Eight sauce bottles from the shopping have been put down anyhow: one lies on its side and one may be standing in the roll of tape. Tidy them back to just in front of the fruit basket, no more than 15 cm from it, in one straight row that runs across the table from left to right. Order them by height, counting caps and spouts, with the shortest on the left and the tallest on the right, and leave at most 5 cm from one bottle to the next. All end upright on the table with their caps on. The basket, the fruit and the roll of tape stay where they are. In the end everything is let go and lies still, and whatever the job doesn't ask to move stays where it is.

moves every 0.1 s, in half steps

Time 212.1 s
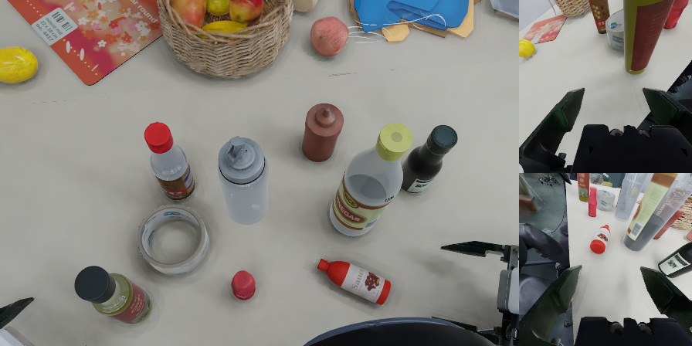C568 R555659275412541525520485597082e590628220 L443657263538558571578521441082e453625194

R490476513498512504500
R479454529495526509500
R471432541495534514500
R469426545494538515500
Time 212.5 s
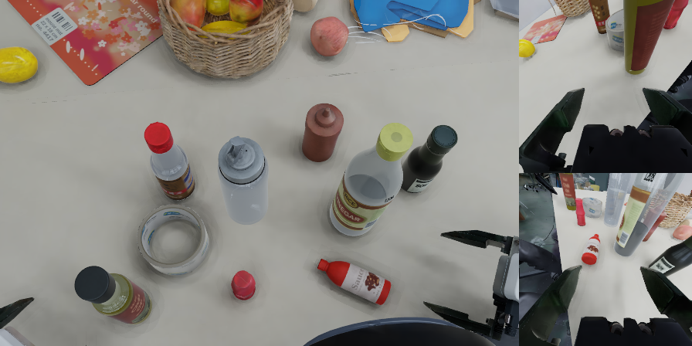C568 R552652280415538536535489593082e591626218 L443657263538558571578521441082e453625194

R468424543494538515500
R468426540494538515500
R468430537495536514500
R470436533494534512500
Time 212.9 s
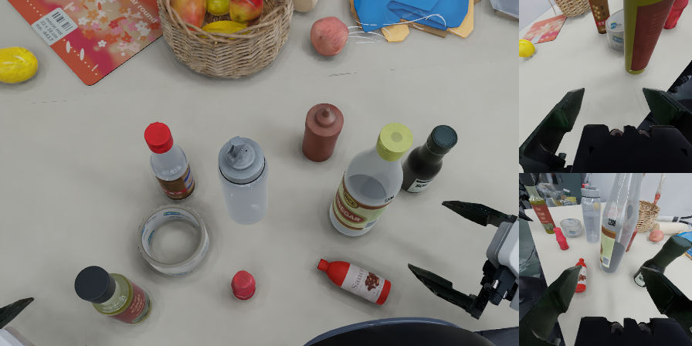C568 R547640288423533554556495583082e592624217 L443657263538558571578521441082e453625194

R474444528493528511500
R478450524495524509500
R485468514497516505500
R492484503500508503500
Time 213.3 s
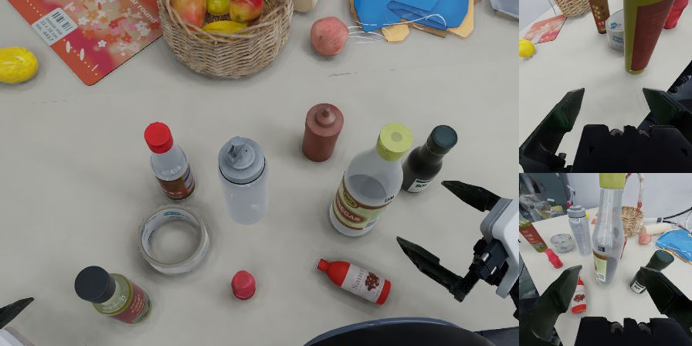C568 R544633292429531563567500574082e593624220 L443657263538558571578521441082e453625194

R497494500
R498496501
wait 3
R484502512
R470508523
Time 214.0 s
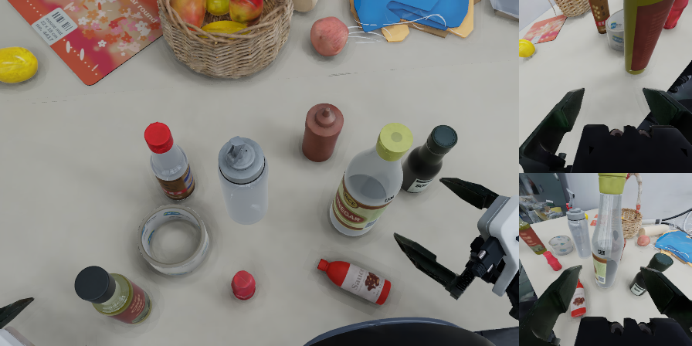C568 R542632293429529564567500574082e593625221 L443657263538558571578521441082e453625194

R461518528
R464528528
R478524520495500497500
R481522518
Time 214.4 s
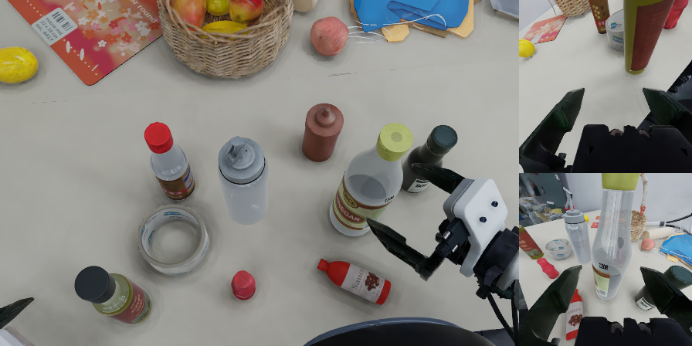C568 R536634297429529564567500575082e591628228 L443657263538558571578521441082e453625194

R482520519
R479518522
R487516513
R490514510
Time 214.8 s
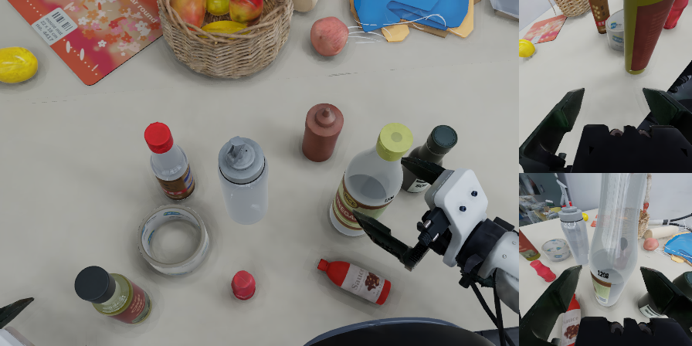C568 R533636300429530563567501575082e590630232 L443657263538558571578521441082e453625194

R491510512
R488508514
R490510513
R489510511
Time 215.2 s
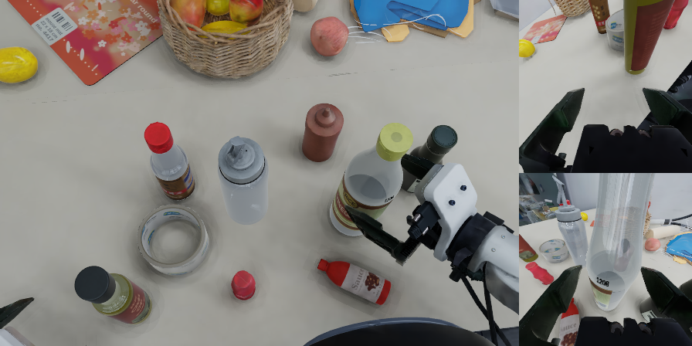C568 R531637302429530563567501575082e589631235 L443657263538558571578521441082e453625194

R490510513
R493506508
R497504505
hold
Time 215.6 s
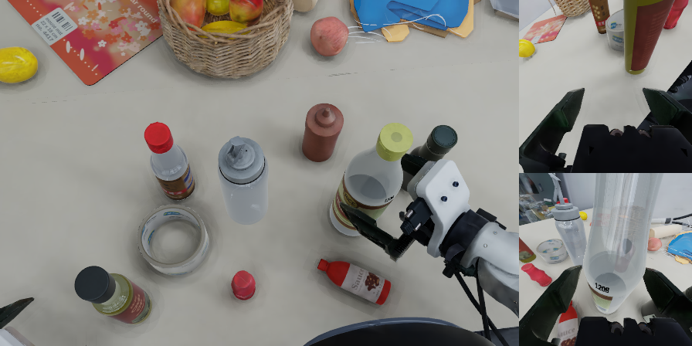C568 R530638303429531563567501574082e588632236 L443657263538558571578521441082e453625194

hold
hold
hold
hold
hold
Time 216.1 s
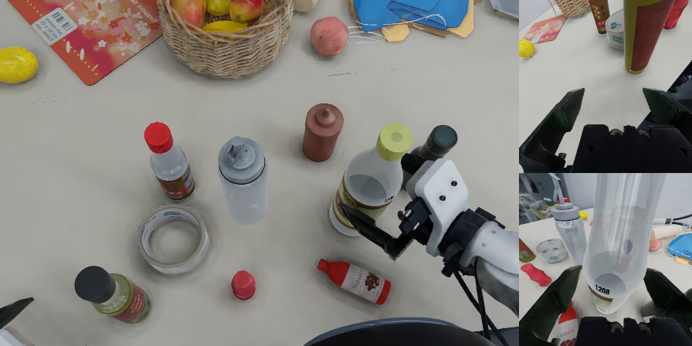C568 R529638303429531563567500575082e588632236 L443657263538558571578521441082e453625194

hold
R501502502500500500490
R501500502500500500490
R500500500500500500481
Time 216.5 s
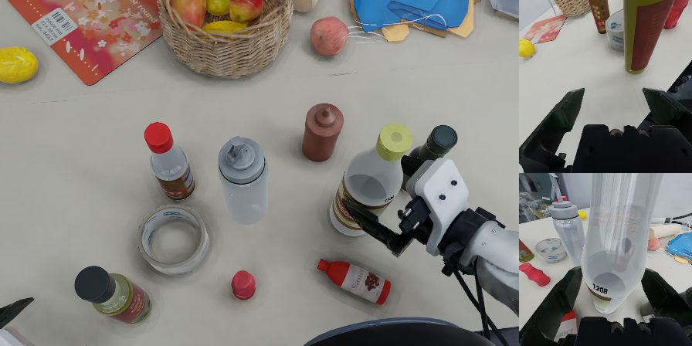C568 R530639304430532564567500574070e588632236 L443657263538558571578521441082e453625194

R500498500501500502481
R499498498501500502481
R499498498501500502481
R500486500500500500490
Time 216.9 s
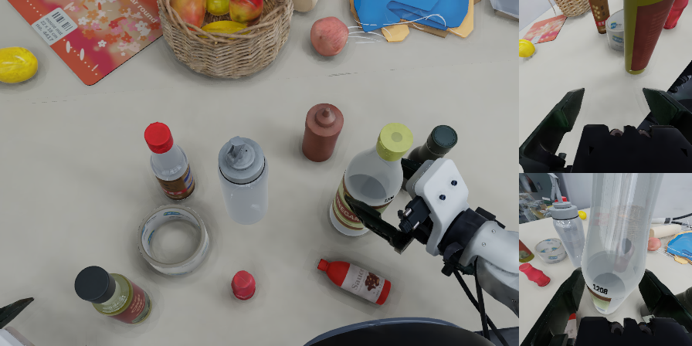C568 R530639304430531564567500574063e588631237 L443657263538558571578521441082e453625194

R500476500500500500490
R499454498500500500490
R497432500
R507402532506510505490
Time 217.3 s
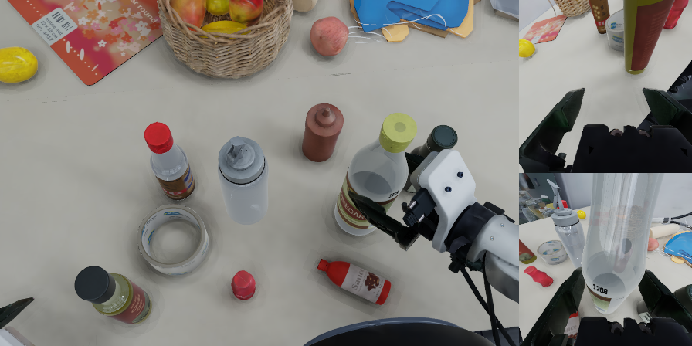C568 R530633304431534564568500573063e589630240 L443657263538558571578521441082e453625194

R520390561505524506490
R521424552504522505490
R514466525500512503490
R508494504
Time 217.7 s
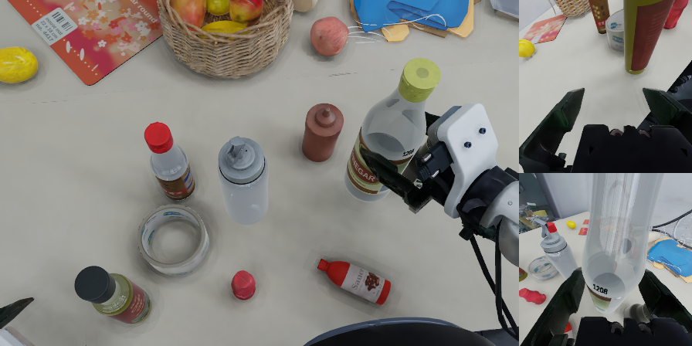C568 R532623311437533570575500566063e588627249 L443657263538558571578521441082e453625194

R504488505
R502484506
R502484506
R501486504
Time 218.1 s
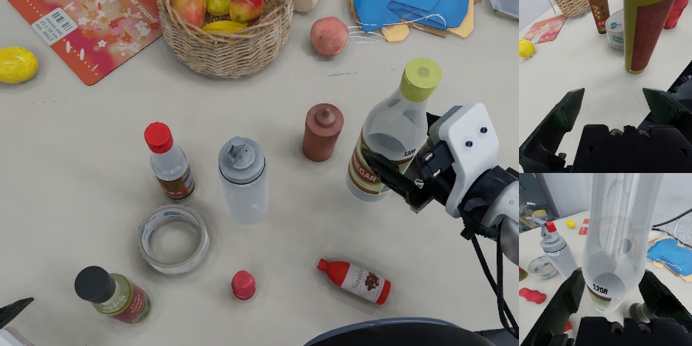C568 R533623311437533571575500566063e588627249 L443657263538558571578521441082e453625194

R500486503
R500490503
R498496501
hold
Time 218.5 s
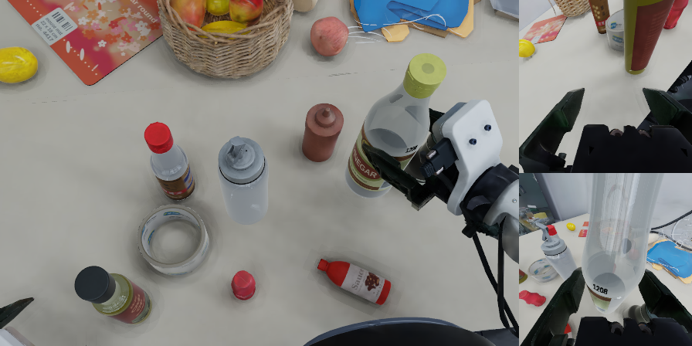C568 R533621312437531571575500566063e587626250 L443657263538558571578521441082e453625194

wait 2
R511482530500516500490
R523464558500532500490
R532470577497544500490
R534494573492546499490
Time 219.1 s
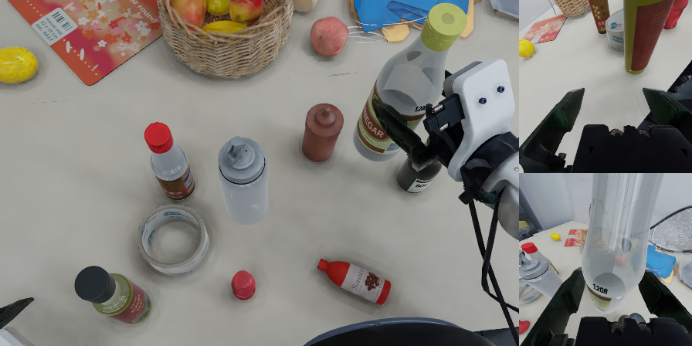C568 R536614322451528583586499551063e584625257 L443657263538558571578521441082e453625194

R534514570490546497490
R533514568493546498490
R533518568496548498490
R534518570499550496490
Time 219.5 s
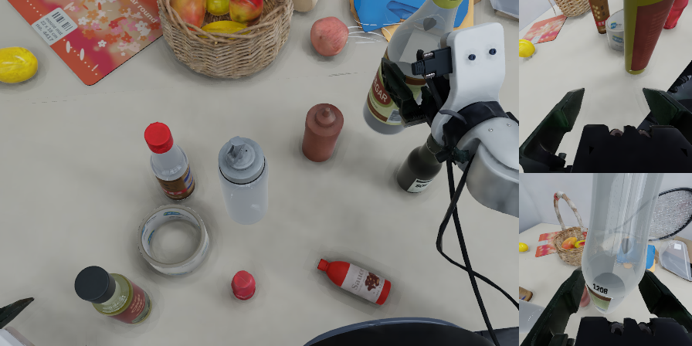C568 R542616334475532591597502526063e577625263 L443657263538558571578521441082e453625194

R534524570499550496490
R534528570501548494490
R537538567501548494490
R536542566502546493490
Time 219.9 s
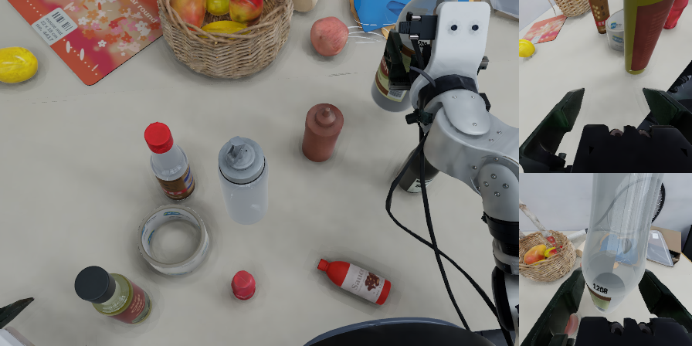C568 R548623346502533594600501498063e569626267 L443657263538558571578521441082e453625194

R524530544503532495490
R520530538503526495490
R516528533505522494490
R513530533503520495490
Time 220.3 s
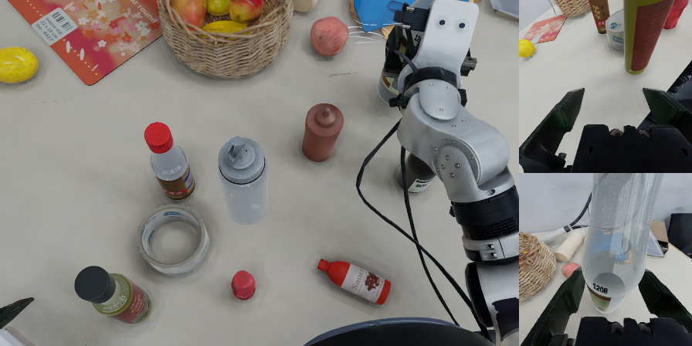C568 R553631353519534592598500479063e564626269 L443657263538558571578521441082e453625194

R506526523505514494490
R501518517505506494490
R494510512505502494490
R493502511505500494490
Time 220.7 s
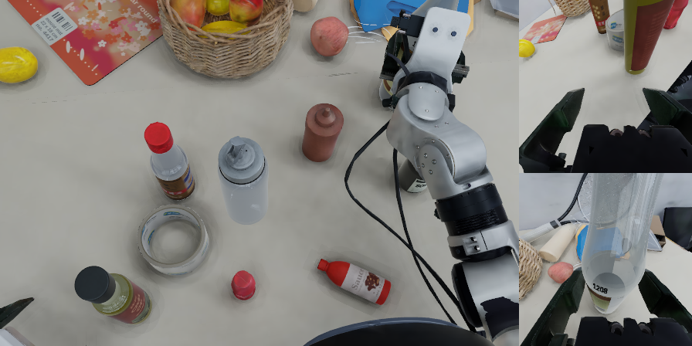C568 R555638355526535590596500473063e561627269 L443657263538558571578521441082e453625194

R489496509506498495490
R488492507508496494490
R485498504505496494490
R484502502503496495490
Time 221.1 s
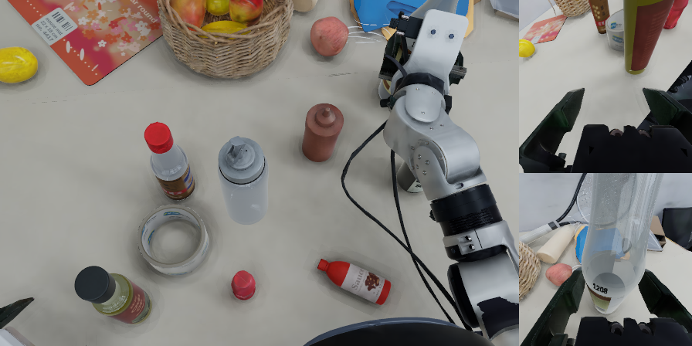C568 R556639356527533591596500471063e560627269 L443657263538558571578521441082e453625194

R486508501503496495490
R487508500501494494490
R486508498499494493490
R488508497497494492490
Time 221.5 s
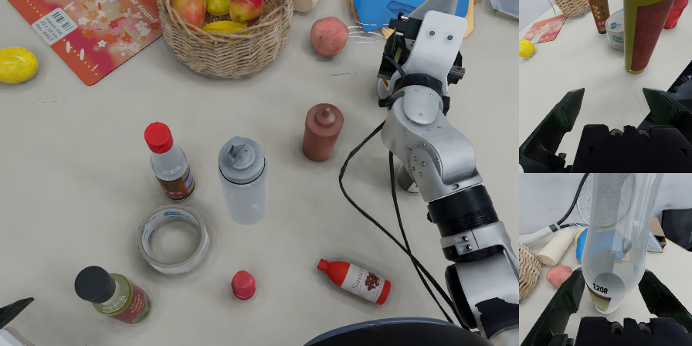C568 R555638356527531591596501471063e560627269 L443657263538558571578521441082e453625194

R488508497498494494490
R488508497498494494490
R488508497498494494490
R489508499496496495490
R492508496
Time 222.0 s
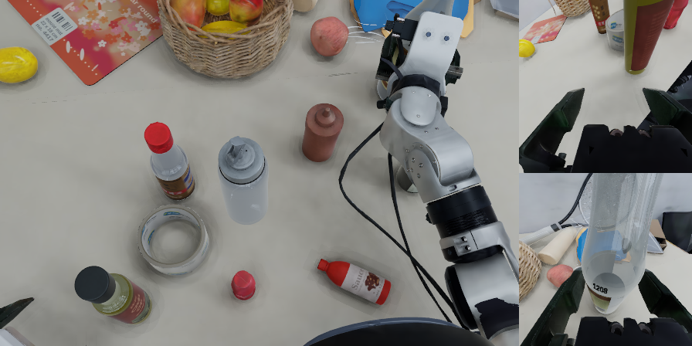C568 R555638356526530592596499473063e560627269 L443657263538558571578521441082e453625194

R493508498
R495506497
R499506498
R497506500
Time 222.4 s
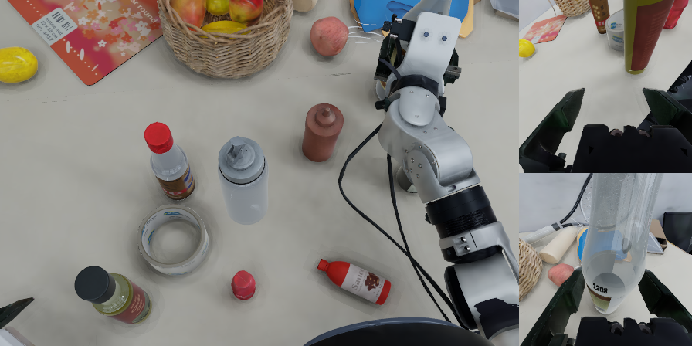C568 R554638356526530592596499473063e560628269 L443657263538558571578521441082e453625194

R499506498
R499506498
R499506498
R499504498
R500504500
R500504500
R500504500
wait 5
R500502500500500500519
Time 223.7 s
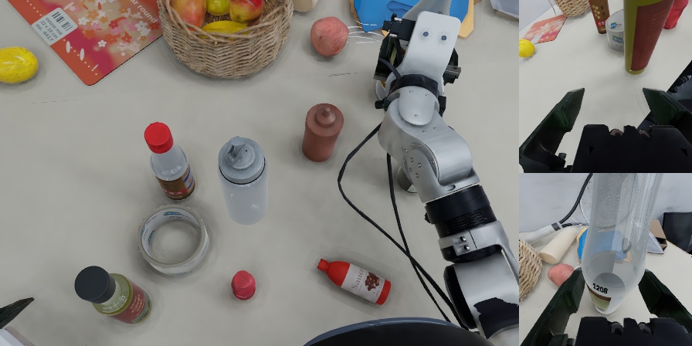C568 R554639356526531592596498473065e559627269 L443657263538558571578521441082e453625194

R500502500500500500519
R500496500503500500513
R506476505508502501500
R506478505508502501500
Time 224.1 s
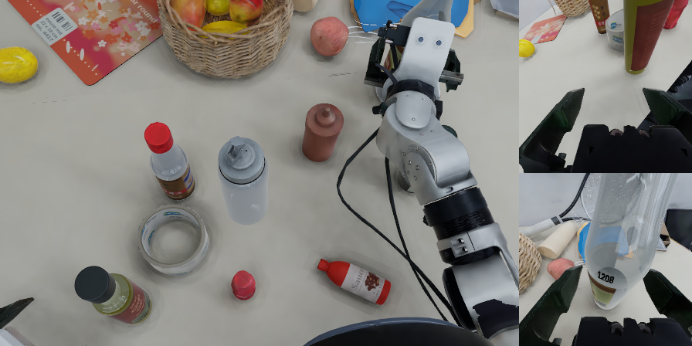C568 R553641355525533591597498475080e559628269 L443657263538558571578521441082e453625194

R505484503
R502490503
R501494502
R501496502
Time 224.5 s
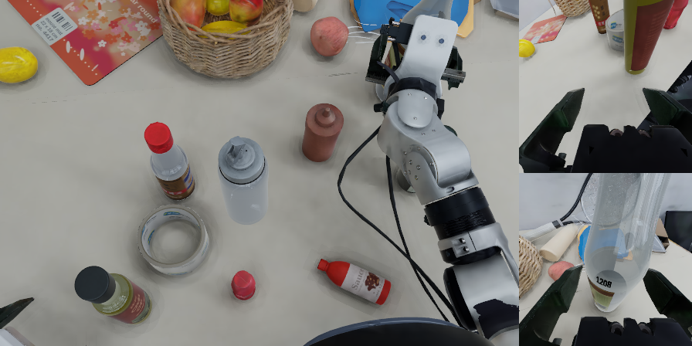C568 R553640356525531592597499474080e560628269 L443657263538558571578521441082e453625194

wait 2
R495492481
R489486460
R488486461487490493500
R492490476473480488500
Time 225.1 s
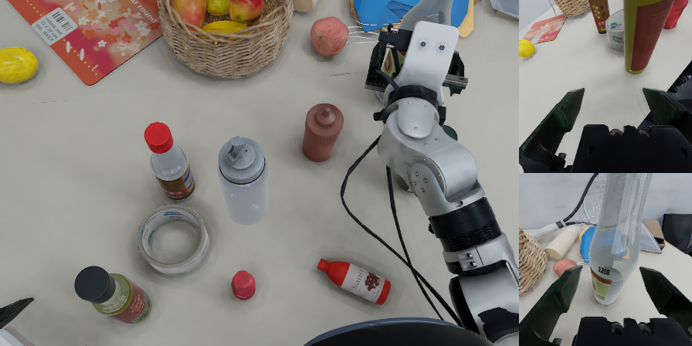C568 R553637351524532592597495476080e562629267 L443657263538558571578521441082e453625194

R498500484464474483500
R492506483462472484500
R488510479462470484500
R490514477462470484500
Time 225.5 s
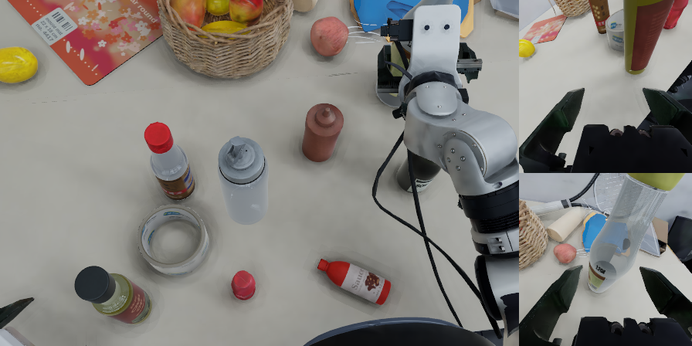C568 R552636349515548587598481493080e566623270 L443657263538558571578521441082e453625194

R490516475461468482500
R491520472461468482500
R493526468461468482500
R493530465461468482500
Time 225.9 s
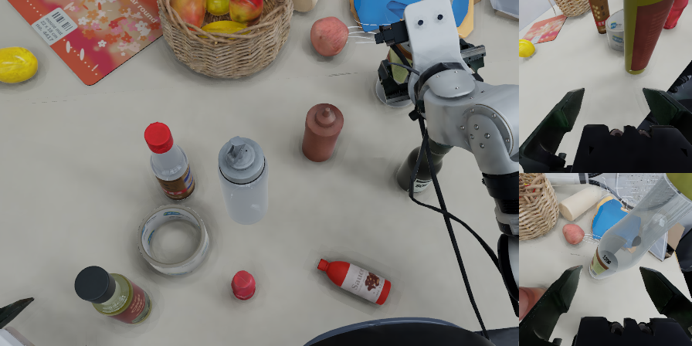C568 R550637345505563578594472517080e569615273 L443657263538558571578521441082e453625194

R492530463462468484500
R492530463462468484500
R491532459462468484500
R492532458464470483500
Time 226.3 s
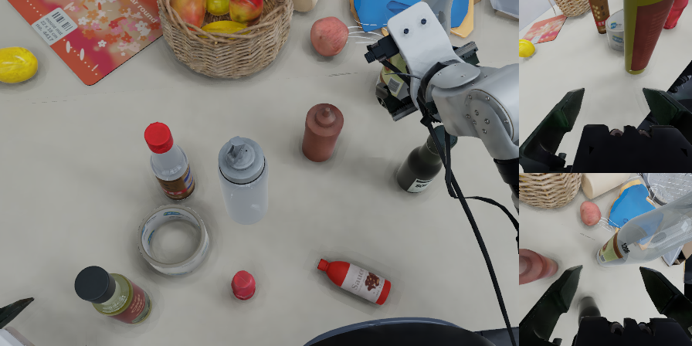C568 R547640339496576564586469542080e570608275 L443657263538558571578521441082e453625194

R494532457465470481500
R496530455465470481500
R493530452465472481500
R492530451465472481500
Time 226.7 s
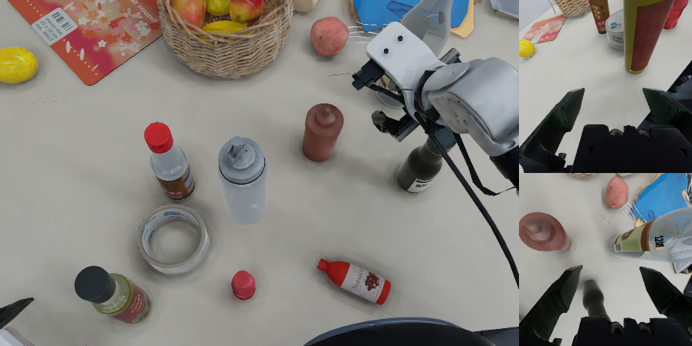C568 R544643332493588548572471563080e570601276 L443657263538558571578521441082e453625194

R489528447467472480500e489460506
R491526446467472480500e487460505
R485530438464472483500
R482530435461472482500
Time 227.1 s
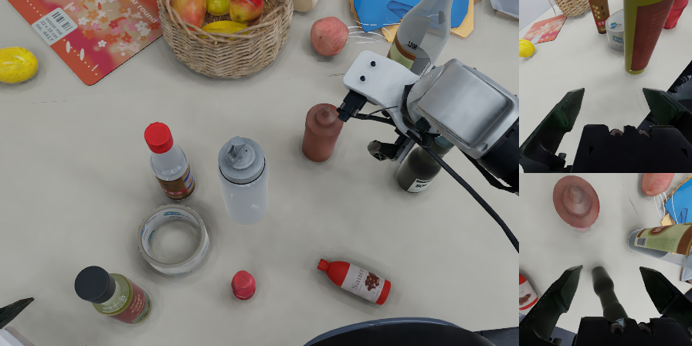C568 R541647322497595530555477580080e567595277 L443657263538558571578521441082e453625194

R482524435464472483500
R486520440467474480500
R489522437468476482500
R488520436466474483500
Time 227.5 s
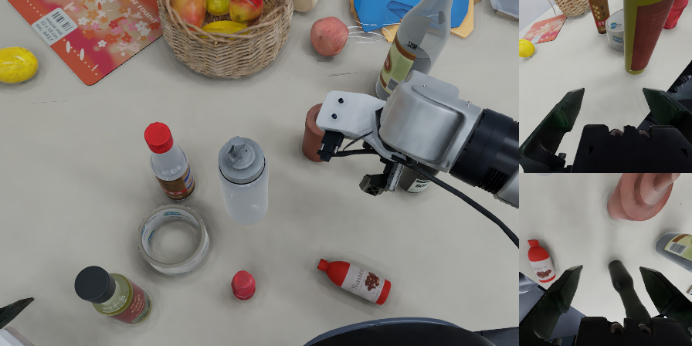C568 R538650310503599510537489592080e563592278 L443657263538558571578521441082e453625194

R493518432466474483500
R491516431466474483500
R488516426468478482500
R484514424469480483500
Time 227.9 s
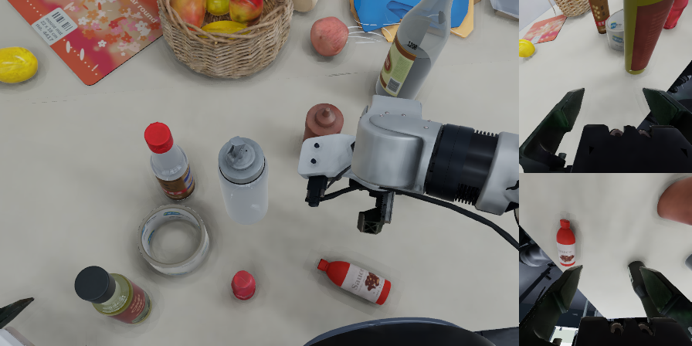C568 R535653297514599492519505598080e558590279 L443657263538558571578521441082e453625194

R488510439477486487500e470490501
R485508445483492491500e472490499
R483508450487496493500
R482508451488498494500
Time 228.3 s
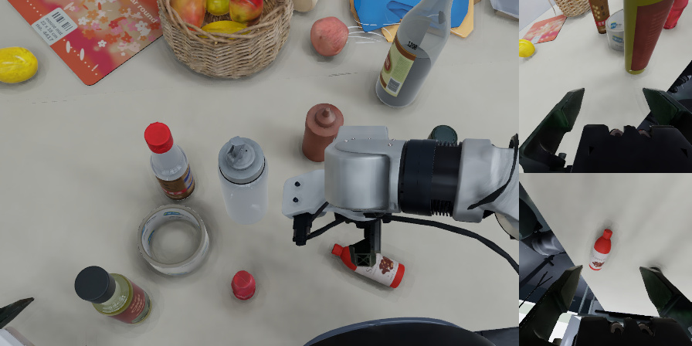C568 R533655287521596484511514598080e553589279 L443657263538558571578521441082e453625194

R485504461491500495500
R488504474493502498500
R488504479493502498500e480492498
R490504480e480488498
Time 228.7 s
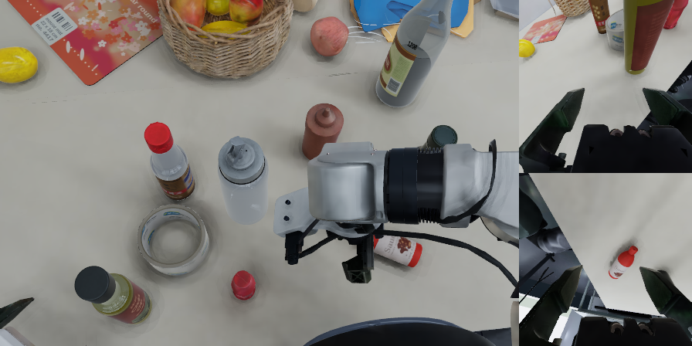C568 R531655283525595482509516598080e551589279 L443657263538558571578521441082e453625194

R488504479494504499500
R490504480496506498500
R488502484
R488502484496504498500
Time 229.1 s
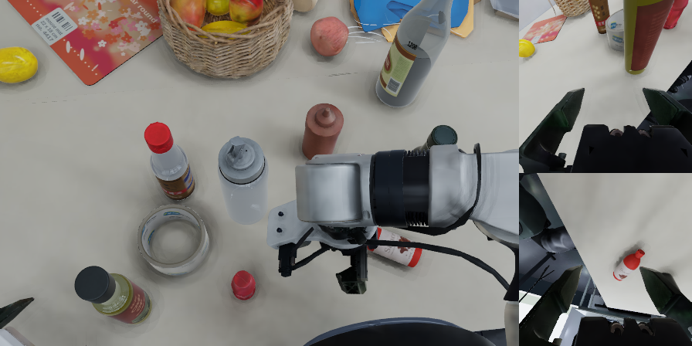C568 R530655280526595482509516598080e548588278 L443657263538558571578521441082e453625194

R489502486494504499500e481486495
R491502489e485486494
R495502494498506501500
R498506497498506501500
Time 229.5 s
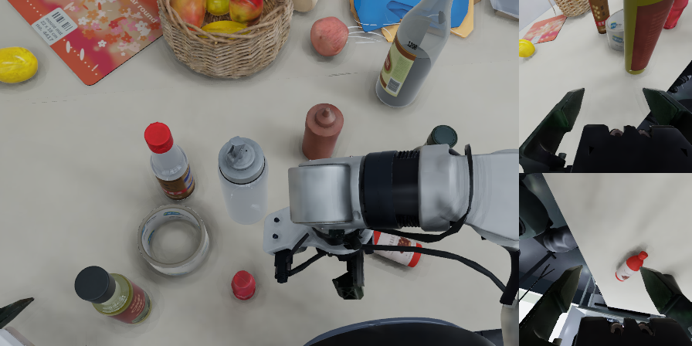C568 R529655279527594481508517598080e546587278 L443657263538558571578521441082e453625194

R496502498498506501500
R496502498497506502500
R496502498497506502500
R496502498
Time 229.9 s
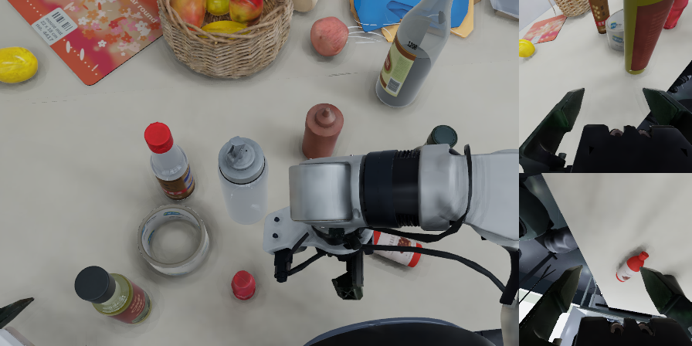C568 R529655278527594480509518598080e546587278 L443657263538558571578521441082e453625194

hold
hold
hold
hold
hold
